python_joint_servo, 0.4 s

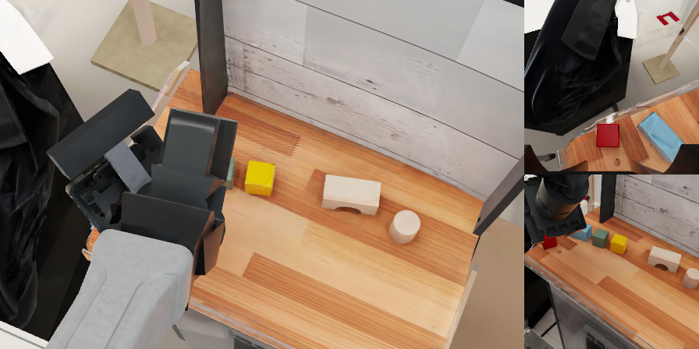R joints 12 90 54 -26 -36 -47, 310 140 50, 24 65 -72, 93 -37 -2, 48. Camera 136 -82 780, 34 16 -93, 42 -91 0
arm.servo_j([0.203, 1.568, 0.937, -0.461, -0.635, -0.818])
arm.gripper.move(0.048)

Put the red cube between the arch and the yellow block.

arm.servo_j([0.267, 1.628, 0.909, -0.323, -0.588, -0.739])
